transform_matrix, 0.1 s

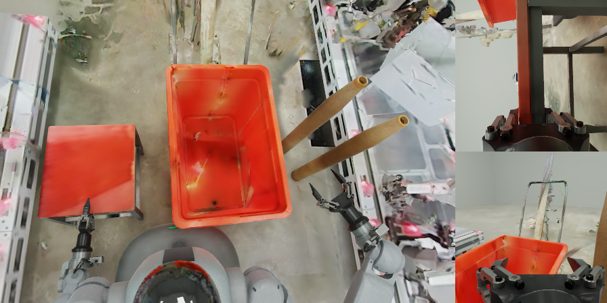R 318 -470 688, 87 46 -17, 47 -88 0, 96. L 302 355 348, 100 -3 -7, -7 -1 -100, 35. Camera 153 1 1533, 29 -17 -94, -5 -98 17
right matrix: 0.153 0.472 0.868 0.318 0.083 -0.882 0.464 -0.470 0.985 0.001 -0.174 0.688; gripper: 0.096
left matrix: -0.031 -0.072 0.997 0.302 -0.999 -0.006 -0.031 0.355 0.009 -0.997 -0.072 0.348; gripper: 0.035

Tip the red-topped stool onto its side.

right matrix: 0.152 0.471 0.869 0.318 0.083 -0.882 0.464 -0.470 0.985 0.002 -0.173 0.688; gripper: 0.097
left matrix: -0.046 -0.070 0.996 0.296 -0.999 -0.005 -0.047 0.358 0.008 -0.998 -0.070 0.350; gripper: 0.000
